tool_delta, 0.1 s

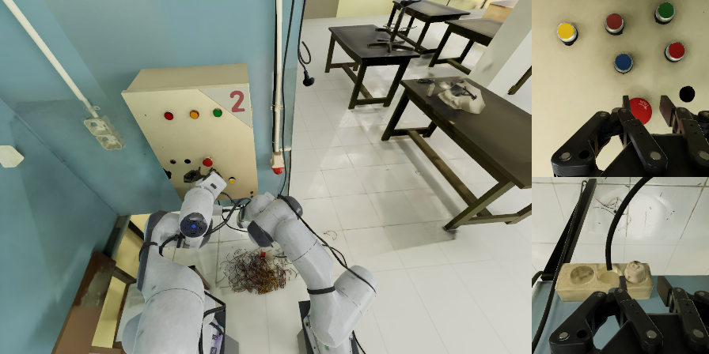R -67 1195 795, -4 86 51, -100 1 -9, 43. L -261 605 583, -16 35 92, -97 -23 -9, 41. Camera 1890, -2 75 67, 100 3 0

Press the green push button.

R500500500500500500499 L532509513503507496459
